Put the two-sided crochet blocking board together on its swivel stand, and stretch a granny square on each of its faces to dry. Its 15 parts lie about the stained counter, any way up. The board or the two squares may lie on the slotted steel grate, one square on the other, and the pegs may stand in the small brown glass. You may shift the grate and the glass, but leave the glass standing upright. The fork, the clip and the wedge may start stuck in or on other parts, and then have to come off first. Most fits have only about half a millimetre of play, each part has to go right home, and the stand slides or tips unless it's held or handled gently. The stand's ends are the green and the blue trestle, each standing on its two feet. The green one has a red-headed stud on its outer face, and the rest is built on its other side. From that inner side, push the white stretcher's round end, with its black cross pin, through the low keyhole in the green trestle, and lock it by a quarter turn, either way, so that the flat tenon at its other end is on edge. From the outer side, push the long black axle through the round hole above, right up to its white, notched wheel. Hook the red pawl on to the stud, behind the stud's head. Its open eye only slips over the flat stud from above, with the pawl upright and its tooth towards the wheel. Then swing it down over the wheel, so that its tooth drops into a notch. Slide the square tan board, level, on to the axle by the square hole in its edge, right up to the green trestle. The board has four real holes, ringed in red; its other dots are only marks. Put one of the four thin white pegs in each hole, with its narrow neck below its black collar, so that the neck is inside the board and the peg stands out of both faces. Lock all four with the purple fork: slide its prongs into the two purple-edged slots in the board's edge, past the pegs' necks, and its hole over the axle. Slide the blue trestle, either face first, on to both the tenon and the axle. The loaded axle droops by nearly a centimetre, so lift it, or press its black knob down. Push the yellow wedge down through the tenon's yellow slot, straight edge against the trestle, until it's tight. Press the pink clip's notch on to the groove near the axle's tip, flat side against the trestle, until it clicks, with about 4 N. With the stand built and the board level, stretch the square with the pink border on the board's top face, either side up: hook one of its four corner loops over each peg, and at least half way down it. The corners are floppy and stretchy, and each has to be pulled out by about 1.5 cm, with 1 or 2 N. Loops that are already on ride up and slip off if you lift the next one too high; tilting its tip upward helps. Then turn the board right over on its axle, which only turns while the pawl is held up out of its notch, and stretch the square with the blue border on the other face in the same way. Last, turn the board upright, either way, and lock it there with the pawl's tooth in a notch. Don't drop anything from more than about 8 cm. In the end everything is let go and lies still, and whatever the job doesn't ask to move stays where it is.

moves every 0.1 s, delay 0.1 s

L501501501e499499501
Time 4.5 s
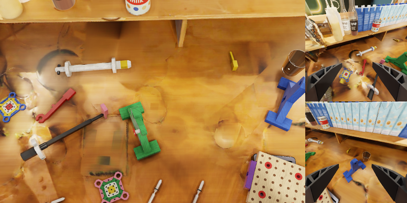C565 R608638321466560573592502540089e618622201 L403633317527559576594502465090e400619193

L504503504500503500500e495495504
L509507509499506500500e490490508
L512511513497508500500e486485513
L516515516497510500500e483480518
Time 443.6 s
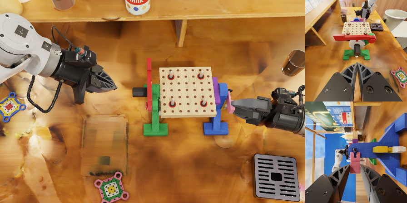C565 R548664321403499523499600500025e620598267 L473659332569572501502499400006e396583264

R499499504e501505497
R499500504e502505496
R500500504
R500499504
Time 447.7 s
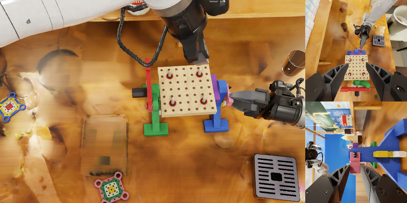C565 R548664326403499523498600500025e619601267 L525623335543590502506499400056e434556285

L519530499499500504500e526502508
L516532499499500504500e525501507
L513533501501500504500
L513533500500500503500
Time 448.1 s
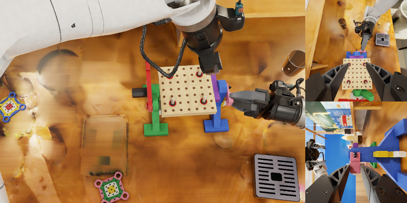C565 R548664326403499523498600500025e619601267 L532635335538593502507500400056e444558289

L509524499
L507520500499500502500e516500502
L507518501e517498501
L506517501501500503500
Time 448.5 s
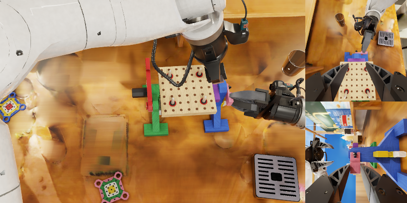C565 R548664326403499523498600500025e619601267 L536645335536593501507499400056e450561291

L505513501
L504512500
L502510500
L502508500500500501500e510497499
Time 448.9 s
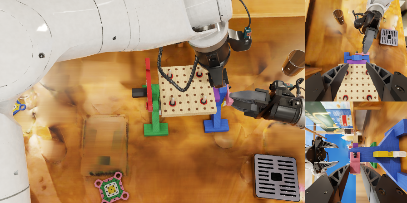C565 R548664326403499523498600500025e619601267 L538650335534594502507500400056e454562292

L502506500e511495498
L502504502
L502504502
L502505501
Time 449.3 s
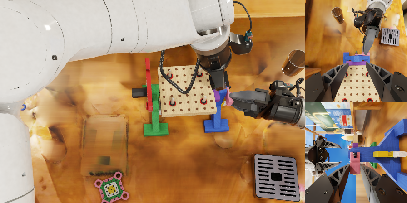C565 R548664326403499523498600500025e619601267 L539652335533594502507500400056e456561292

L501505500
L501503501
Le505497499
Le505497499
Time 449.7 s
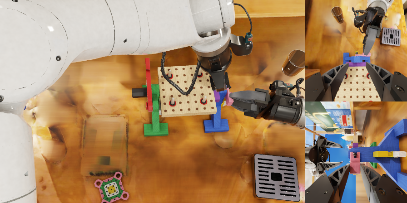C565 R548664326403499523498600500025e619601267 L539653335533594502507500400056e457562292

hold
hold
hold
L502506500
L504512500
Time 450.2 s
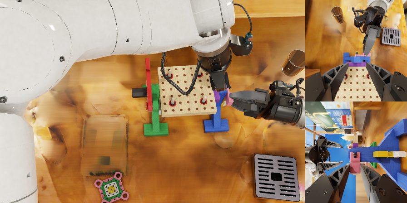C565 R548664326403499523498600500025e619601267 L540654336533594502507500400056e458562292

L504516499
L504514499
L502509500
L502507500
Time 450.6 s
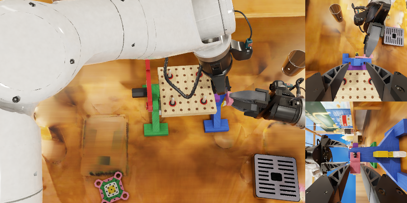C565 R548664326403499523498600500025e619601267 L541658335533594502507500400056e460564293

L502507500
L502508500
L501505500e506500500
L501504500e506500499
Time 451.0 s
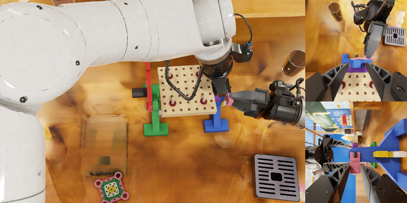C565 R548664326403499523498600500025e619601267 L542661335533594502507500400056e461566293

L501504501
L502505501
L502506500
L501504500
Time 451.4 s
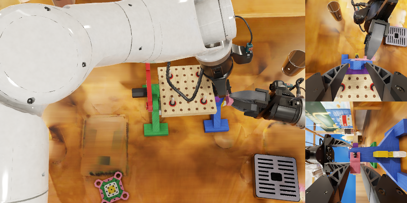C565 R548664326403499523498600500025e619601267 L542662336533594502507500400056e462566293

L500502500
hold
hold
hold
L500501500499500501460
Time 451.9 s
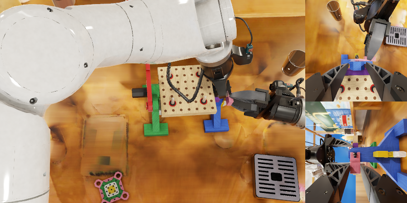C565 R548664326403499523498600500025e619601267 L543663336533594502507500400056e462566293

L500501500499500501460
L500500500500500500460
L500500500500500500463
L500500500500500500463
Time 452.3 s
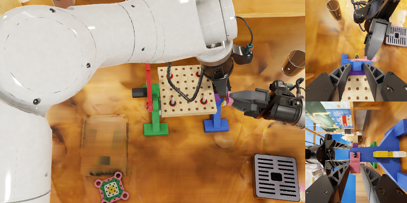C565 R548664326403499523499600500025e619601267 L543663336532595502507499400038e463566293

L500500500500500500463
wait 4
R500500501500498499490
R501500501500497499490
R501500502
R500500502
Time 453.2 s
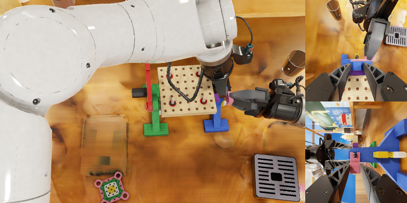C565 R548664326402499521499600499025e618601268 L543663336532595502507499400038e463566293

R500500502
hold
R500500502
R500500502
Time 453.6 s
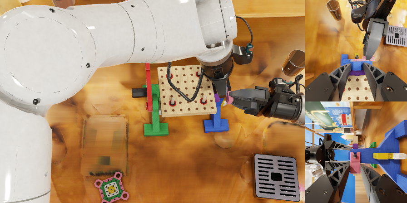C565 R548664327402500521500600500025e618601269 L543663336532595502507499400038e463566293

R500500502e502504496
R500500502e502505495
R500500502
R500500503
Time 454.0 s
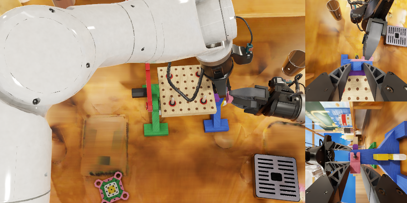C565 R548664328402499520499600499025e618602268 L543663336532595502507499400038e463566293

R500500503
R500500503
R501500504
R501500504 L501500498
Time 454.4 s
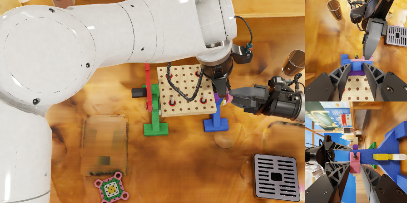C565 R548664328402499520499600499025e618603268 L543663336532595502507500400038e463566293

R501500504 L501500498
R501500503 L501500497
R501500503 L501500497
R501500503 L501500497
R501500503 L501500497
R501500503 L501500497
R501500502 L501500497
R501500502 L501500497
R501500503500500499514 L501500497499500500519
R501500503500500499511 L501500497499500500519
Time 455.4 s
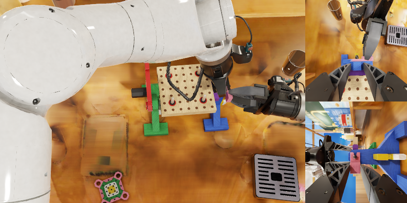C565 R548664328402499520499600499026e618603269 L542663336532595502507500400039e463566293

R501500502501501499509 L501500497499500500516
hold
hold
hold
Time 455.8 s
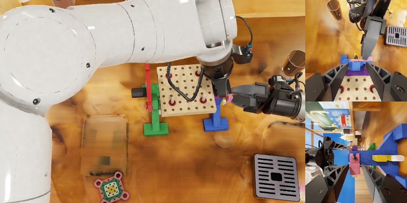C565 R548664329402501521500600500035e618603269 L543663336532595502507499400055e463566293

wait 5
R505500499
R509500498
R511501498
R511502497
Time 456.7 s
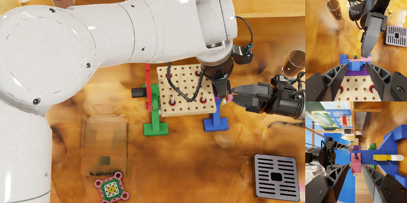C565 R549663329402500521500600500035e618602268 L543663336532595502507499400055e463566293

R510502497
R509502498
R507502498
R507503498
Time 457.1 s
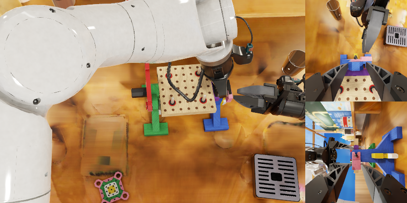C565 R553663328402500521500600500035e619602267 L543663336532595502507499400055e463566293

R507503498e502506494
R507503498e503506493
R506501499
R505501499
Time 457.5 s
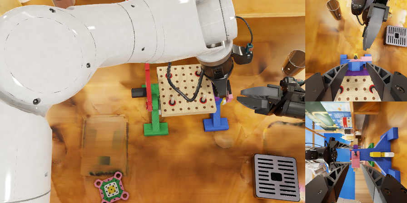C565 R555664327402500521500600500035e620603265 L543663336532595502507499400055e463566293

R506501498
R506502499
R506502499
R505503498
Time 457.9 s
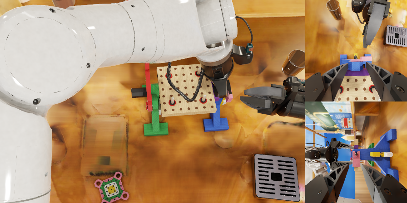C565 R557663327402500521500600500035e620603265 L543663336532595502507499400055e463566293

R505503497
R506503497
R506503498e502505495
R505503498e502506494
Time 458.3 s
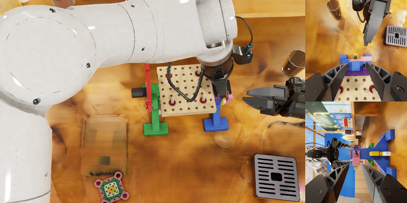C565 R559663327402500520500600500035e620604264 L543663336532595502507499400055e463566293

R503501500
hold
hold
R501502499
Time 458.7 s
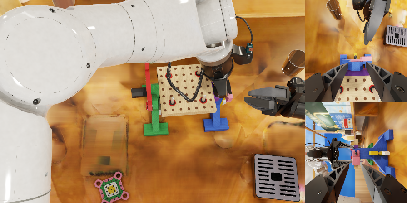C565 R560663327402500521500600500035e621605263 L543663336532595502507499400055e463566293

R501502499
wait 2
Re500502499
Re501505495
Re502506494
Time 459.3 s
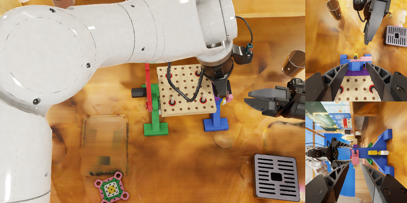C565 R560664326402500520500600499035e621605262 L543663336532595502507499400055e463566293

Re501503497
hold
hold
hold
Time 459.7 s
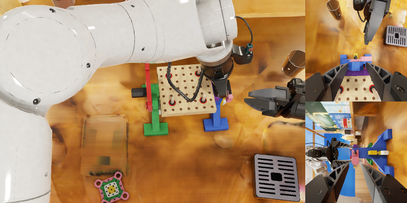C565 R560664326402500521500600500035e621606261 L543663336532595502507499400055e462566293

hold
L495486499
L489472499
L480462497501502500476
L474461491501503500476
L468460485502505501486
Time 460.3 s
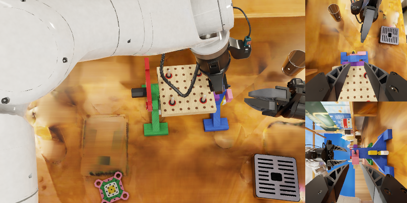C565 R560664326402500521500600500035e621606261 L537653333532595500505498400040e457559290

L464459481502506501500
L466468482501506501500
L469478485501504501500
L470484485501504501500
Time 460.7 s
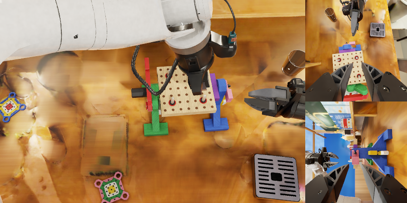C565 R560664326402500521500600500035e621606261 L524640325530595498496499400032e445548283

L470488484501504501500
L468493483501503501500
L468495481501504500500
L480496489
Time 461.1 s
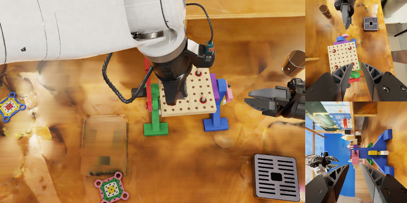C565 R560664326402500521500600500035e621606261 L512636317528596497490500400032e435543276

L480498489500502500500
L473500484500503501500
L468499482501503501500
L479498488
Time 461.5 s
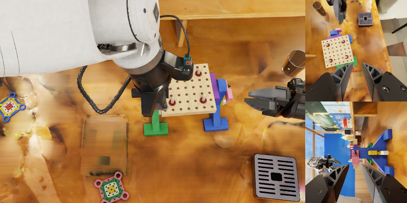C565 R560664326402500521500600500035e621606261 L502636311527596496486500401032e426542270

L479498488500502500500
L473499484500503500500
L469499482500503500500
L480499488
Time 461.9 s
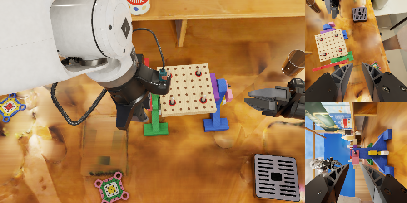C565 R560664326402500521500600500035e621606261 L492636305526596495482499402032e418541263

L480500488501502500500
L473501483501504501500
L469501480500504501500
L482499489
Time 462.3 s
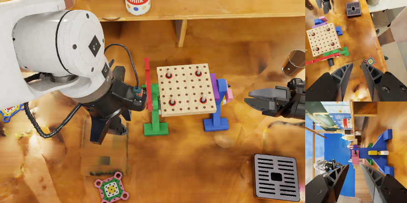C565 R560664326402500521500600500035e621606261 L482636298524597494477499403032e410543255

L483505490501502500500
L477513486501503500500
L477514484500502500500e478518483
L481519487500502500500
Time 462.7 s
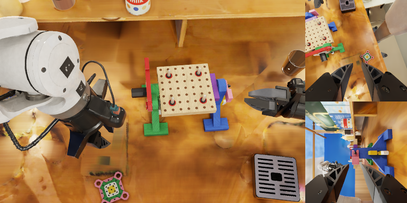C565 R560664326402500521500600500035e621606261 L473639293523597493473500404032e404546248

L483526489500503500500
L485528488
L487531489499502500500
L488533490
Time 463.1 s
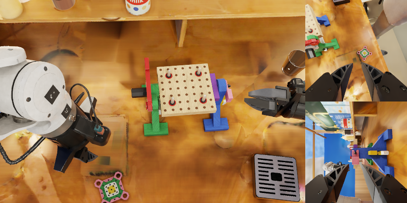C565 R560664326402500521500600500035e621606261 L466649289522597493469500405032e398552245

L488535490499502500500
L493523492
L493523492499501500500
L490530493500502500500
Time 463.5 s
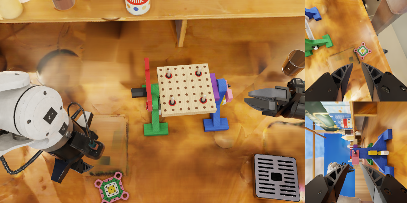C565 R560664326402500521500600500035e621606261 L462661286521597493467500406032e396557246

L489534489499502500500
L492524491
L494520492499501500500
L494519494
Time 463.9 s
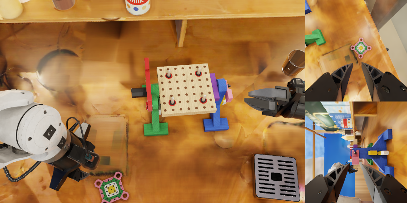C565 R560664326402500521500600500035e621606261 L458671283521598492464500407032e395560248

L493518494499501500500
L494514496
L495512497
L497510498
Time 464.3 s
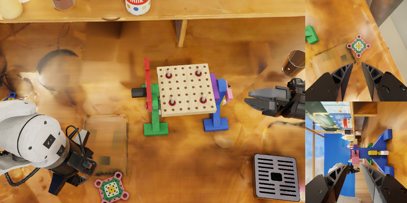C565 R560664326402500521500600500035e621606261 L456677281520598492463500407032e394562249

L497508499
L497506499500501500500
L497506499
L498506499e497507500
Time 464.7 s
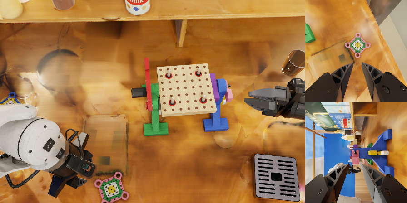C565 R560664326402500521500600500035e621606261 L455680281520598492462500407032e394563250

L498506499e497507500
L498505499
L498503501
L499502501
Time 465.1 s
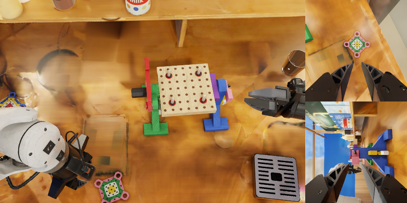C565 R560664326402500521500600500035e621606261 L455682280520598491462500408032e393565250

hold
hold
hold
L505510499500501500500
L509517497
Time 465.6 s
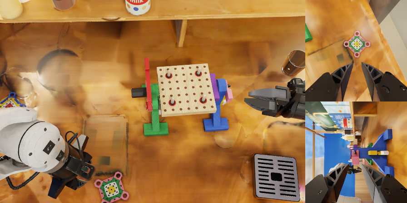C565 R560664326402500521500600500035e621606261 L455682281520598492462500407032e394565251

L508518493
L505516494
L504514496
L503512496499501500500
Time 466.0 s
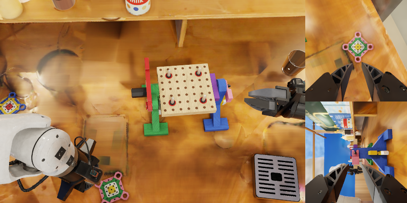C565 R560664326402500521500600500035e621606261 L458689279520598492461500408032e396568257

L502508497
L501506498
L501506499
L501506500
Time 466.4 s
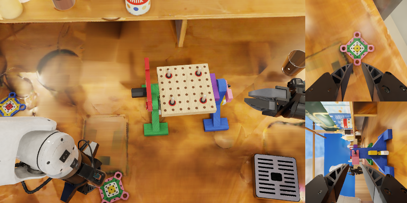C565 R560664326402500521500600500035e621606261 L459692278521597491461500408032e397570260

L500506500
L500506499
L500506499
L500504500
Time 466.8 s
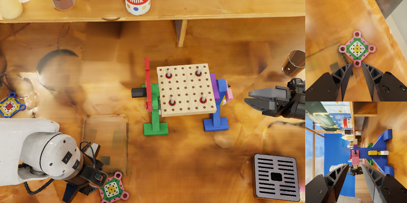C565 R560664326402500521500600500035e621606261 L460694278521597491460500408032e397571262

hold
hold
hold
hold
L500500500500500500468
